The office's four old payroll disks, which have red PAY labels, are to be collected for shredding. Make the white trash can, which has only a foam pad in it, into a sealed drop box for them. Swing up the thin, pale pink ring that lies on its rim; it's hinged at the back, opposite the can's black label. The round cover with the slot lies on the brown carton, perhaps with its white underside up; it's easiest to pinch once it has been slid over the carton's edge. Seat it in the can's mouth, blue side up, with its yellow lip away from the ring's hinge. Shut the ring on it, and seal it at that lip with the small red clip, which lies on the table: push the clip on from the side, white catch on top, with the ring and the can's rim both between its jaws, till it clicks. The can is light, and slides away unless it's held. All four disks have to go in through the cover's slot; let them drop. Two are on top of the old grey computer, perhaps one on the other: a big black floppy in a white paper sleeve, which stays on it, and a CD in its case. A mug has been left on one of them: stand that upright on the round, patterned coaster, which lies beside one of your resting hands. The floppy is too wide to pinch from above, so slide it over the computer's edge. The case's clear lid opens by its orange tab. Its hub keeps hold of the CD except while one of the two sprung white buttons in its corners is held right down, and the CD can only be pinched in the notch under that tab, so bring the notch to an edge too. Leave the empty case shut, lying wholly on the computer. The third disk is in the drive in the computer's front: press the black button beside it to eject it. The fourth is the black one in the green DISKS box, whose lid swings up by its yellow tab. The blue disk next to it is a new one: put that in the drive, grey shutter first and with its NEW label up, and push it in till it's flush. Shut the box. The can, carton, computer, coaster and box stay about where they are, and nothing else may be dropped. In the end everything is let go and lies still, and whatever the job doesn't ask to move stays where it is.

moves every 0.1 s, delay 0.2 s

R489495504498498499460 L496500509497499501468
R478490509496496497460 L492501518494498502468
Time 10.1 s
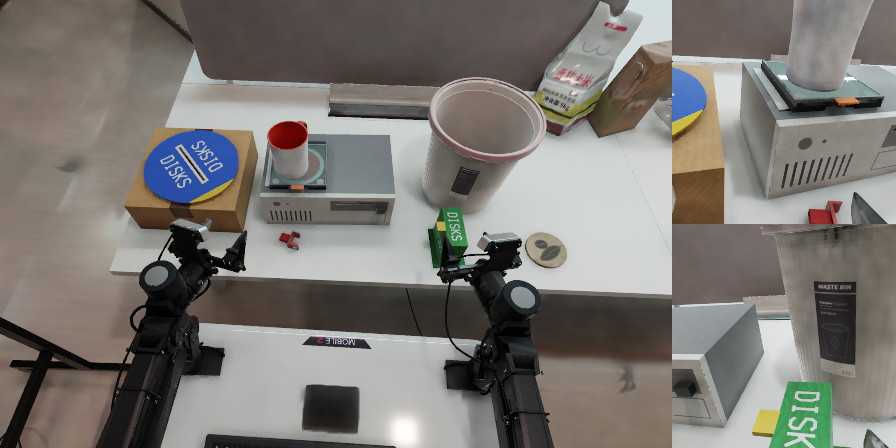C557 R569671359480500598597517520088 L445675362537511592593489464088

R464477515496493495460 L489495526494498503481
R455469520496492493475 L488491531495498504500
R444464524494490492487 L484492540492498505500
R438463527492489491500 L481494546488497506500
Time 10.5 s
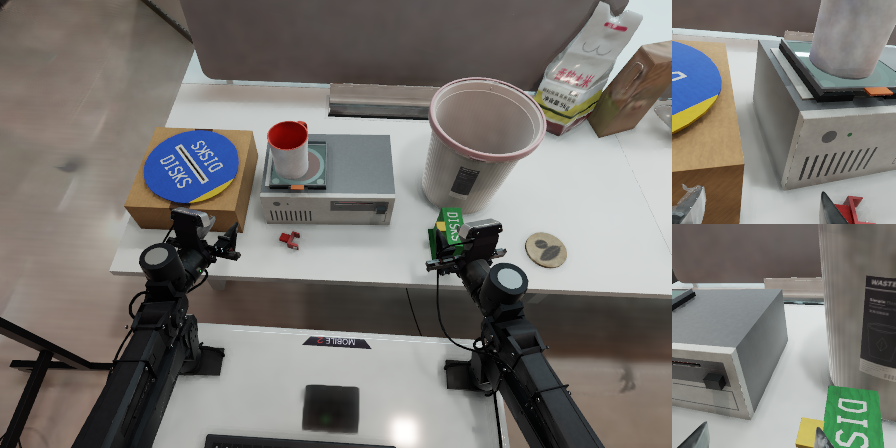C557 R557669363470511595595514528039 L441678370534524591594487468057

R435464527491488491500 L476496556484496507500
R434468526489487490500 L471500562481495508500
R434470525488487490500 L468504565478493509500
R433471524488486489500 L468505565476493509500
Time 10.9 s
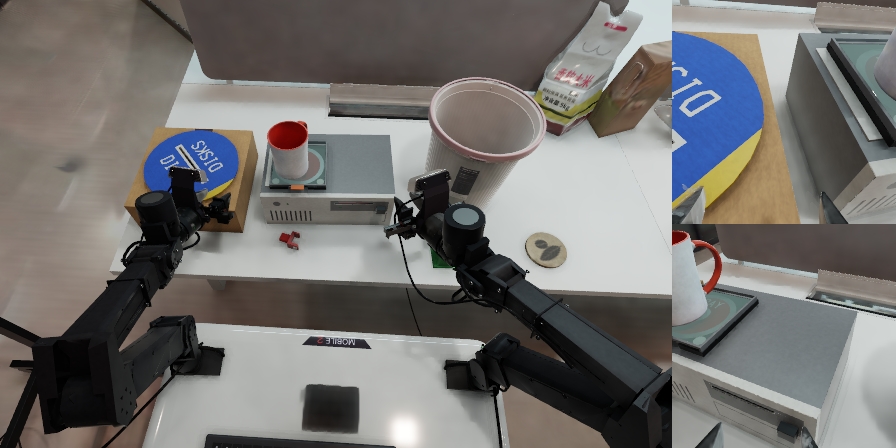C557 R531655374456526586590508543031 L434677390527544586596489475057

R433479522488485489500 L471506561477494508500
R434486522489485489500 L473507557479495507500
R433498523491486488500 L477506554482495506500
R432505524493487488500 L479504552484496505500
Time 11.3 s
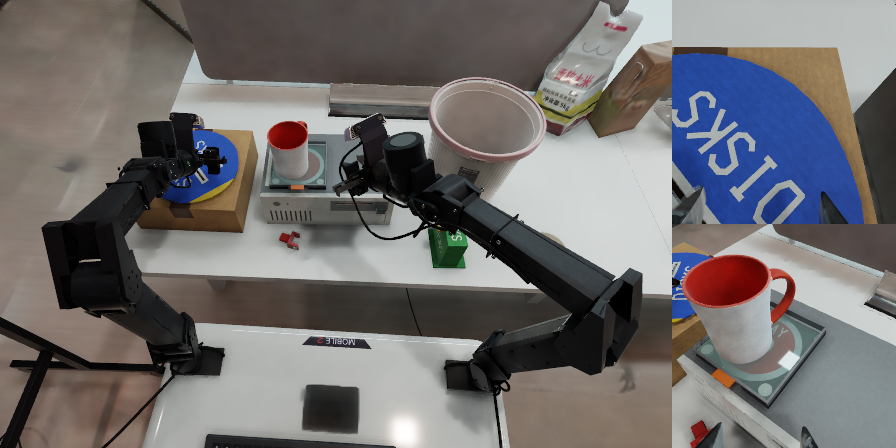C557 R503645386446544572581505558031 L423678418514568572599494486057

R440511521494488489500 L483503546487497504500
R448512518495489490500 L486504540488497504500
R464509512497492492500 L489503529490498503500
R475507508498494494500 L492503521491498502500
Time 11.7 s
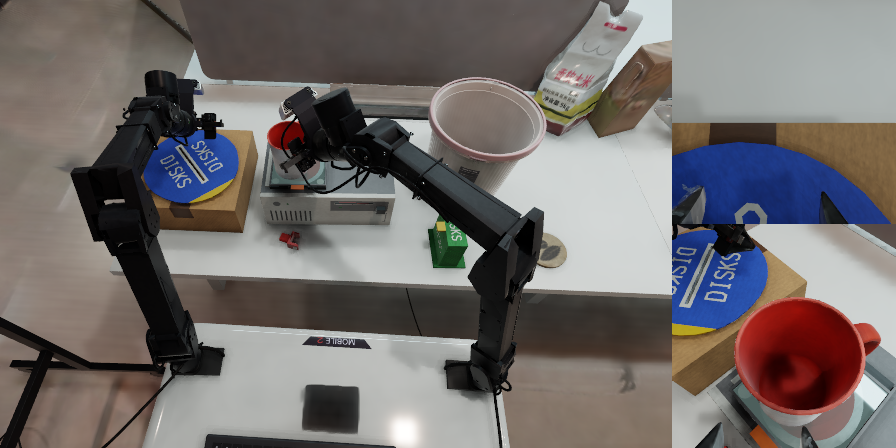C557 R477647396442557558571501570031 L416680440506580559600499492057

R489502502499497497500 L496501508494499501500
R497500499 L498501499497500501500
R500497498 L500499497
R500496499 L500497499
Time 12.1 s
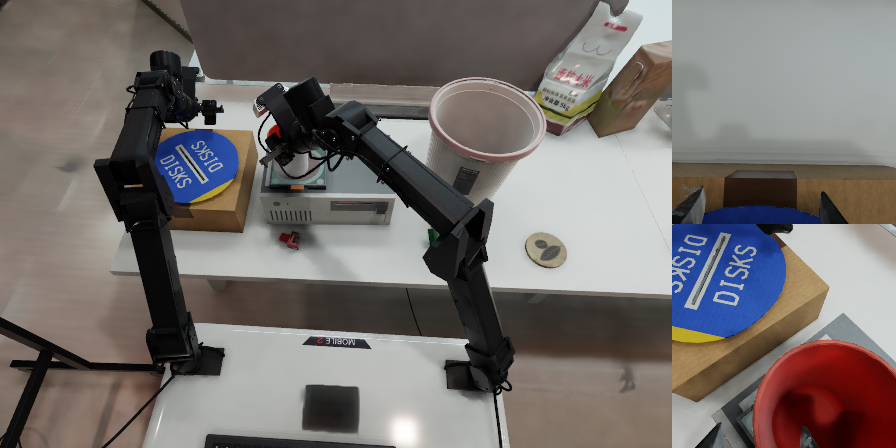C557 R468651400442563552567499575031 L414681449503585552600500493057

R500497499 L500497499
R500497499 L500498499
R500497499 L500498499
R500498500 L500497499
L500497500
L500498500
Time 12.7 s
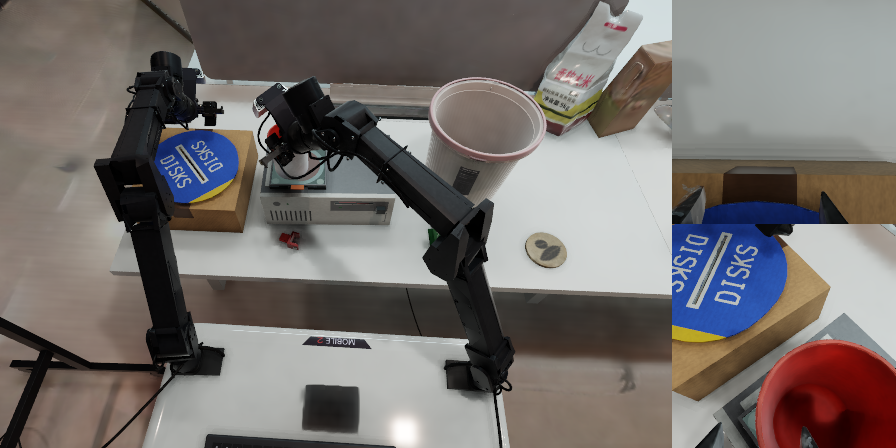C557 R468650400442563552566499575031 L414682448503586552600500493057

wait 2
L498506500
L497513499500499499500
L497516500
L496515501
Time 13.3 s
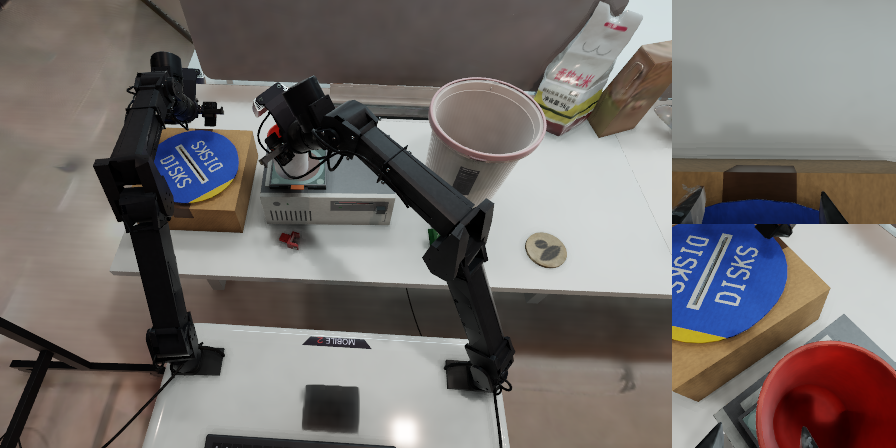C557 R468650400442562552566499575031 L414683448503586551600501493057

L497510502
L498507503
L499504503
L499501502
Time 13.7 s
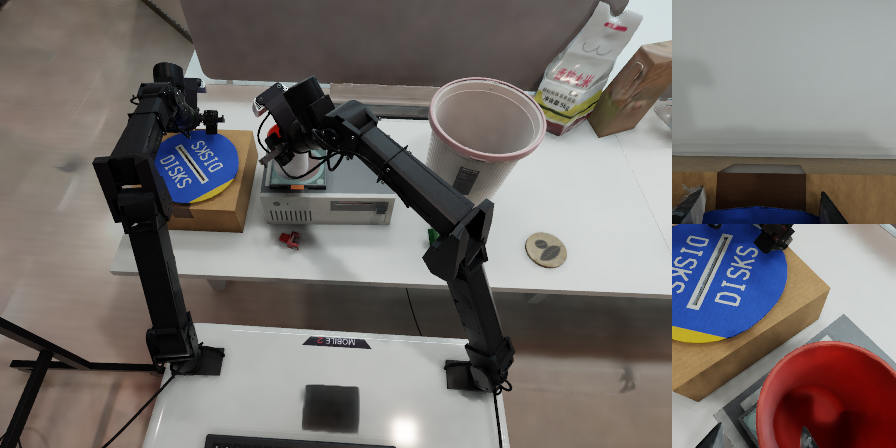C557 R468650400442562552566499575031 L413688447503586551600500494057

L499501496
L499502491
L499501485
L498502480
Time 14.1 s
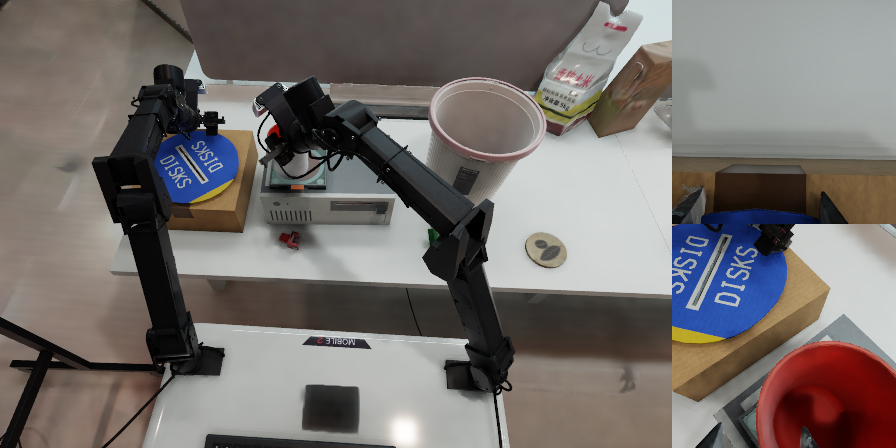C557 R468650400442562552566499575031 L413689446503586552600501494057

L498503477
L498504476
L499505476
L500506475
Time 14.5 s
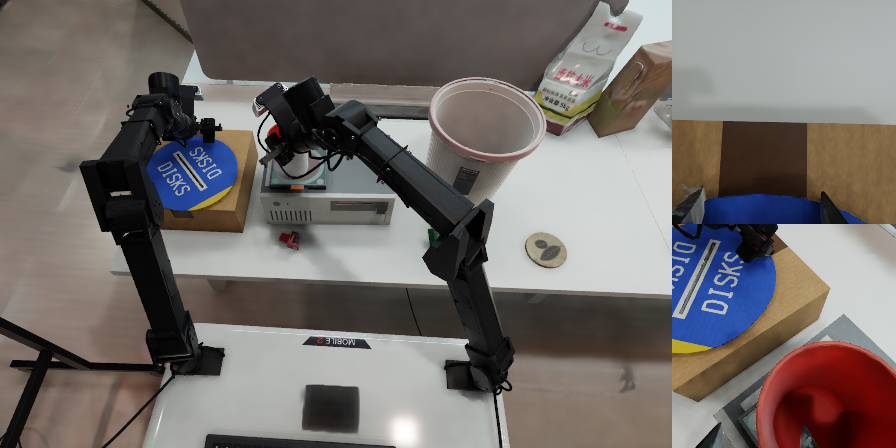C557 R468650400442562552566499575031 L412688439502585553600501494057

L500506477
L500506479498500500500
L499506488
L499506495
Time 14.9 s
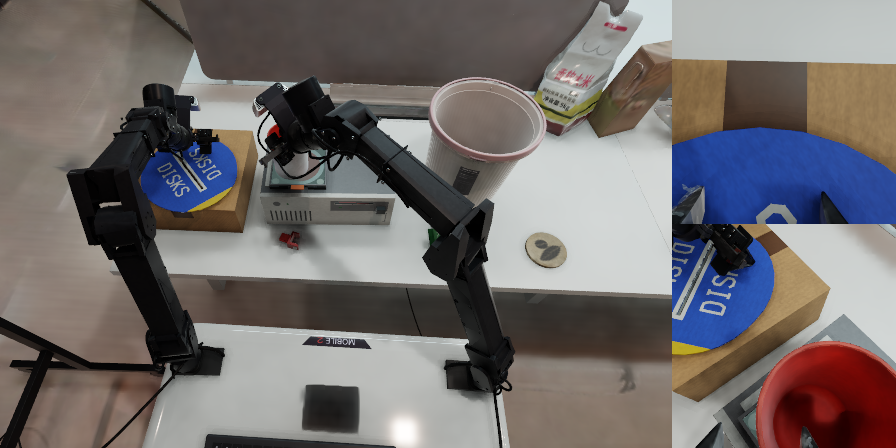C557 R468650400442562552566499575031 L412687430502585553600501494057

L499506498
L499506498
L499506498
L499505498
L499505498
L500504498
L500497501
L500489504
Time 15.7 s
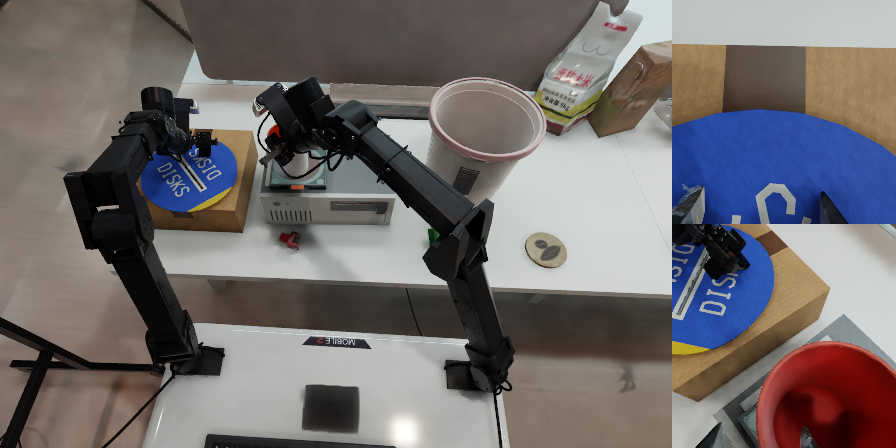C557 R468650400442562552566499575031 L412687428503585553600501494057

L500479507498500499500
L500470512498500500500
L501480521495500500500
L501495526491500500500
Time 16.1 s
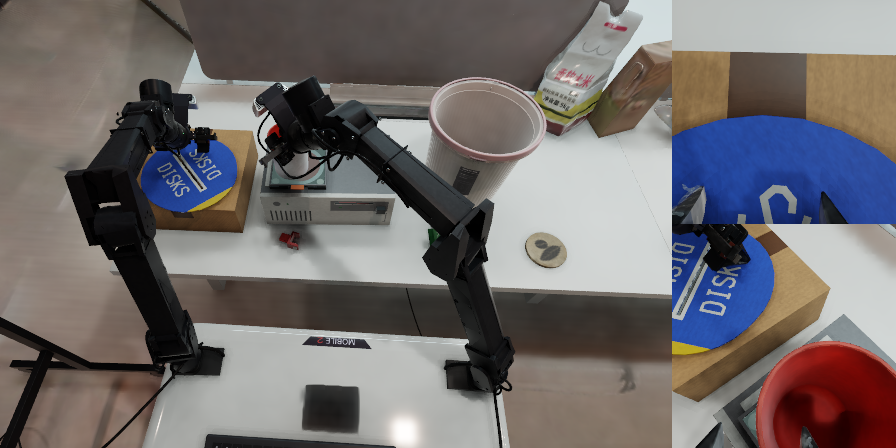C557 R468650400442562552566499575031 L412684430503587550600500494056

L503504523490500500500
L502502517492500500500
L502497509497499500500
L502496502
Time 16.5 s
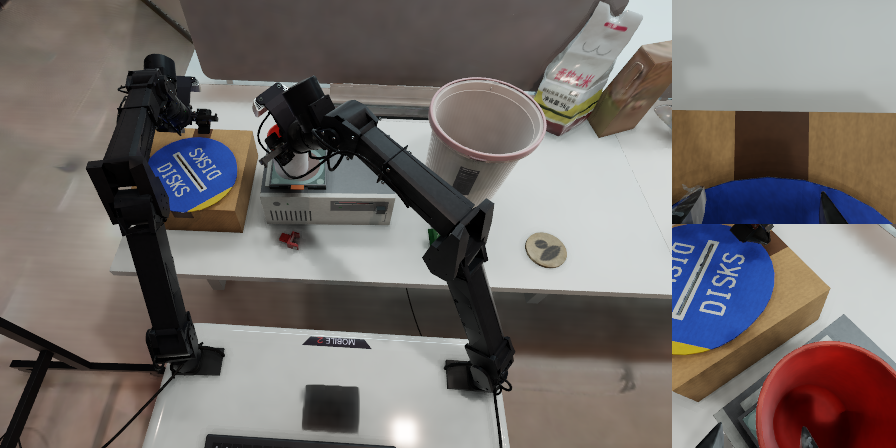C557 R468650400442562552566499575031 L411683440503591541600500493056

L502494501
L502493503
L502493503
L502493503
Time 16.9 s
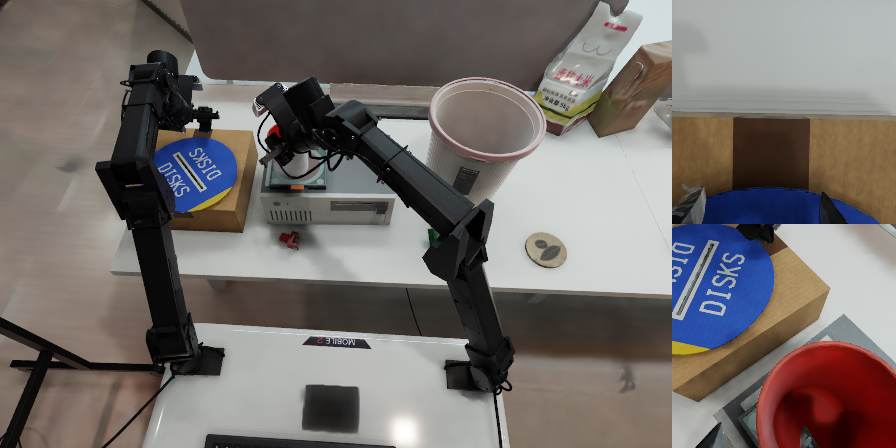C557 R468650400442562552566499575031 L412683440502593538600500494056

L501494503
L500495502
L500496502
L500497501
L500497501
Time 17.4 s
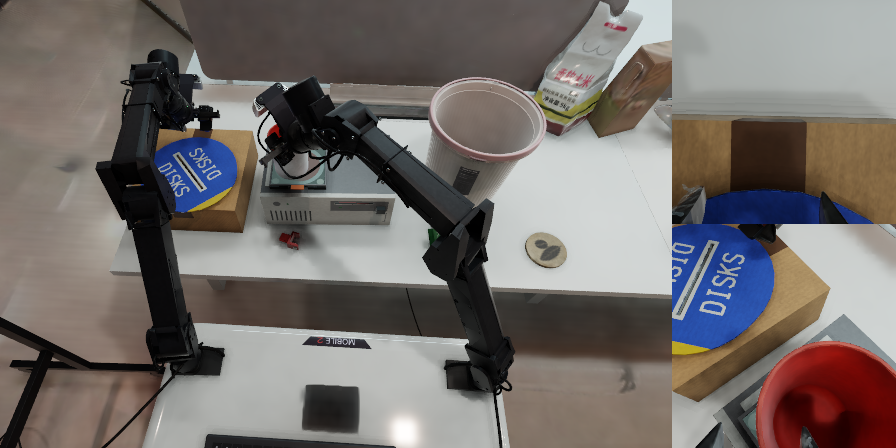C557 R468650400442562552566499575031 L412683441502592538600500494056

hold
hold
hold
hold
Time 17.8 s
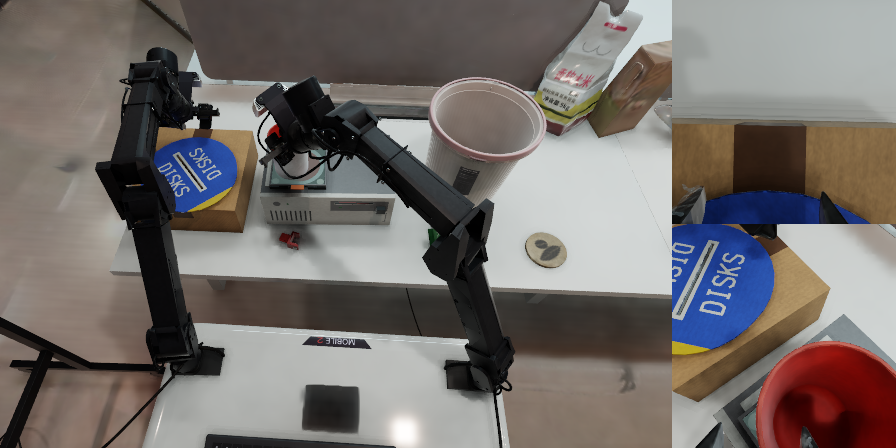C557 R468650400442562552566499575031 L412682442502592540600500494056

hold
L501508499
L501515500
L501516501
L501511503
L500507503
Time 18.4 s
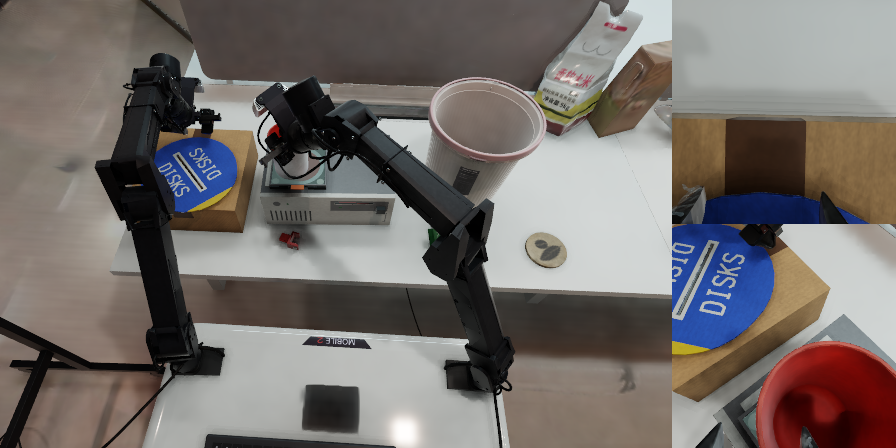C557 R468650400442562552566499575031 L412686441503593538600500494056

L500506503
L500503502
hold
L500499496
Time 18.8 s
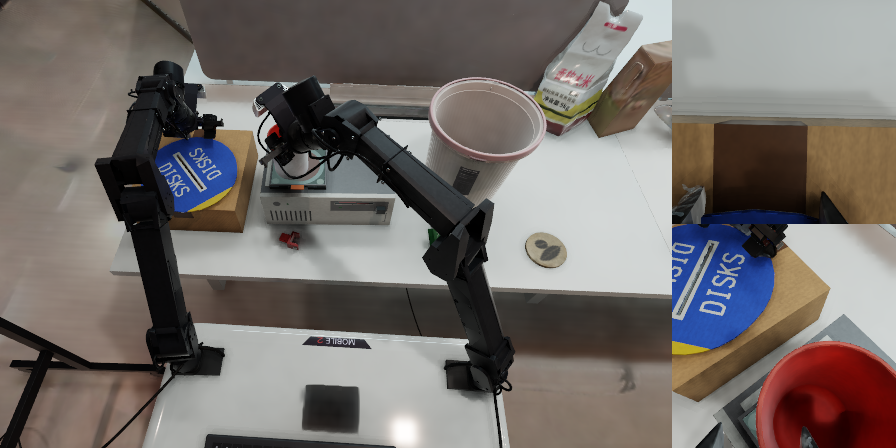C557 R468650400442562552566499575031 L413690441502592538600500494056

L500499491
L499500485
L499501482
L498501479
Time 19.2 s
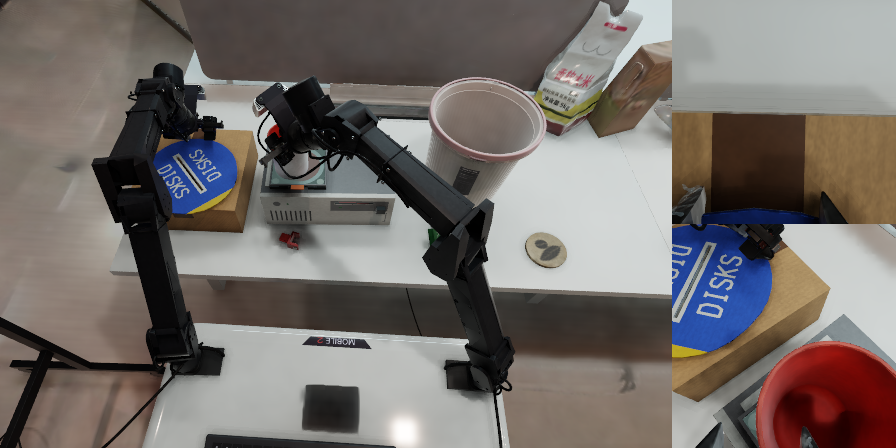C557 R468650400442562552566499575031 L413689439502592539600500494056

L498502478
L499502479
L499502481
L499502489
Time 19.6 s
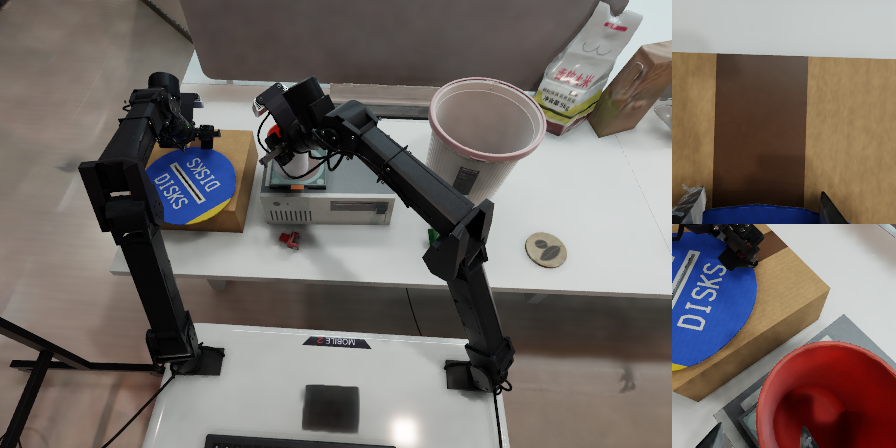C557 R468650400442562552566499575031 L412689432502592540600500495056

L499502496
L499502499
L499502499
L499503499
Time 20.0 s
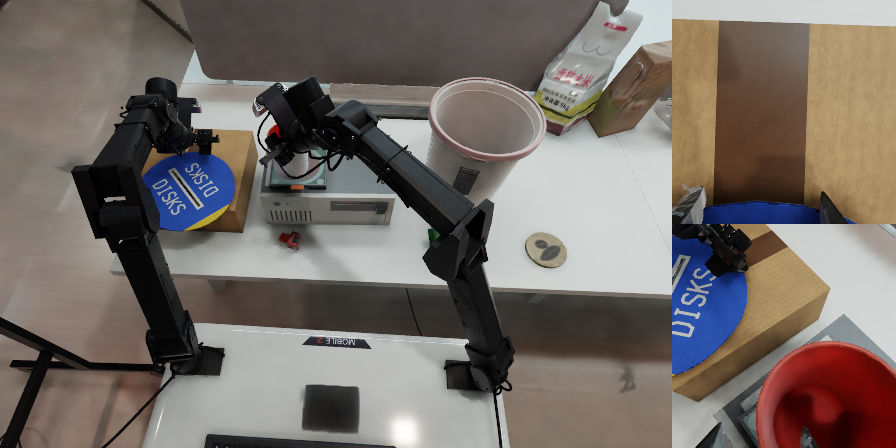C557 R468650400442562552566499575031 L412689427502592540600500495056

L499502499
L499502499
L500502499
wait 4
R496507501498497498505 L500492502
R492514503497494496505 L499483506
R492522502496493495500 L499476506
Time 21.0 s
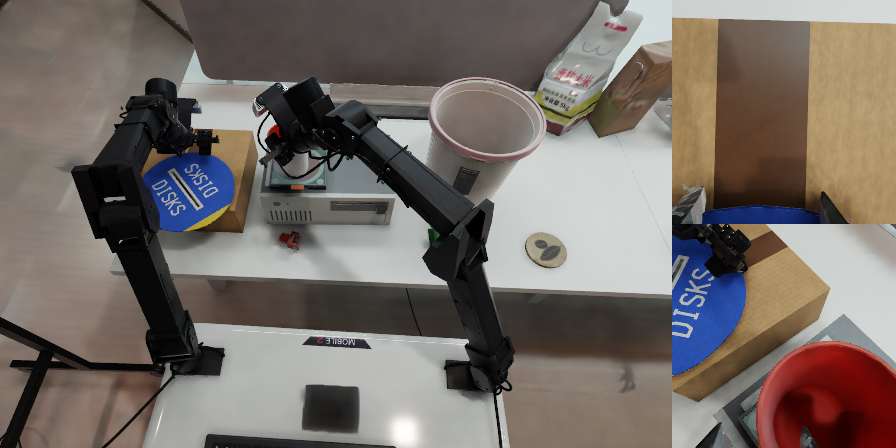C557 R468650400442562552566499575031 L412689427502592539600500494056

R495524502496494494500 L500475503
R496519503497495496500 L501485500
R496517503498496497500 L501495500
R498511502499498498465
